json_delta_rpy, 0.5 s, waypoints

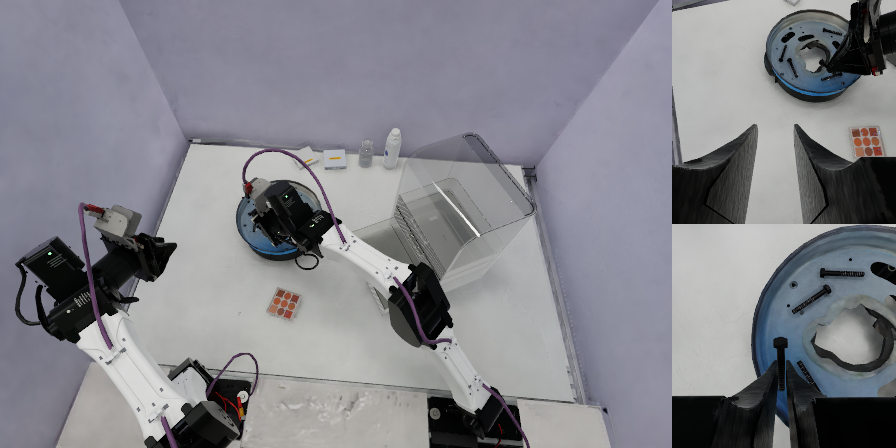R 375 217 129, 38 72 -58, 86 -50 -7, 5. L 240 369 287, 91 -29 -30, -30 -95 2, 28. Camera -83 4 943, 52 4 -86, 8 -100 1

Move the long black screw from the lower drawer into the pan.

{"right": {"position": {"x": 18.0, "y": 12.8, "z": -50.5}, "rotation": {"roll": -1.8, "pitch": 2.6, "yaw": -5.6}, "grip": 0.00}, "left": {"position": {"x": 0.0, "y": -0.2, "z": 0.1}, "rotation": {"roll": 0.0, "pitch": 0.1, "yaw": 0.0}, "grip": 0.34}}
